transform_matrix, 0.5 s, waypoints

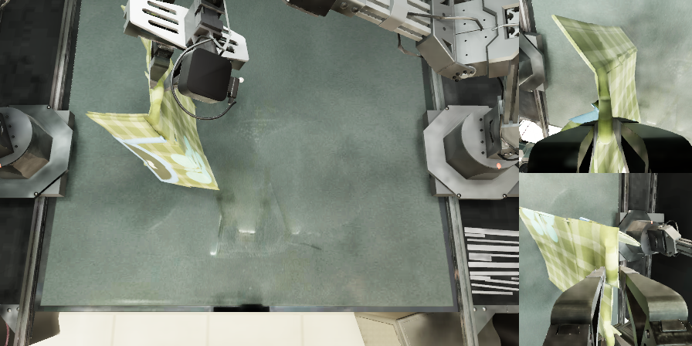R -11 110 352, -29 54 -79, -1 82 57, 11. L 123 140 311, -27 16 -95, 12 -97 -20, 12. Camera -285 -24 862, 28 0 -96, 0 -100 0
right matrix: -0.956 -0.006 -0.293 -0.011 -0.171 0.823 0.542 0.110 0.238 0.568 -0.788 0.352; gripper: 0.011
left matrix: 0.957 0.116 -0.266 0.123 0.163 -0.973 0.165 0.140 -0.240 -0.201 -0.950 0.311; gripper: 0.012

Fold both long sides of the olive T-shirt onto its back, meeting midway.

right matrix: -0.955 0.010 -0.296 -0.010 -0.159 0.826 0.541 0.112 0.250 0.564 -0.787 0.350; gripper: 0.000
left matrix: 0.958 0.114 -0.265 0.126 0.160 -0.974 0.159 0.140 -0.240 -0.195 -0.951 0.312; gripper: 0.000
